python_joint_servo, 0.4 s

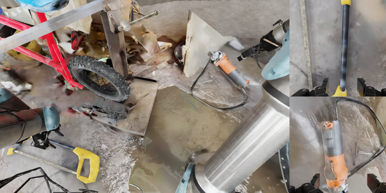R joints 53 -57 84 -116 -69 -62, 677 -490 199, 20 30 -93, -46 87 19, 88. L joints 102 -79 138 -133 -103 -242, 285 410 74, -21 -28 -94, 96 -26 -14, 56. Camera 79 -2 850, 50 1 -87, 1 -100 -1
right.servo_j([0.933, -1.003, 1.472, -2.019, -1.208, -1.090])
right.gripper.move(0.088)
left.servo_j([1.779, -1.380, 2.409, -2.322, -1.799, -4.227])
left.gripper.move(0.056)

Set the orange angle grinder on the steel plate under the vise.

right.servo_j([0.950, -0.876, 1.423, -2.055, -1.204, -1.128])
